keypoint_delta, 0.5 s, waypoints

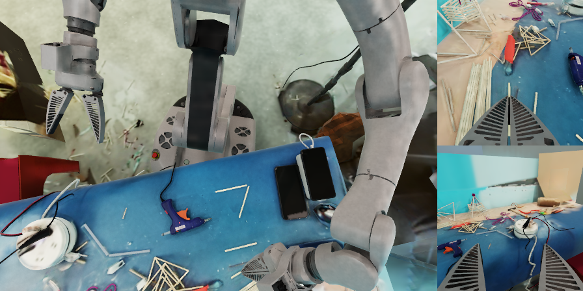R -361 585 151, -16 38 -91, -98 2 18, 119. L 78 728 -206, -51 82 -28, -47 0 88, 0. Base. Camera 765, 0 98 21, 100 0 0

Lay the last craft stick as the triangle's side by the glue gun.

R500500500496500501504500499 L481479542496499588472499575
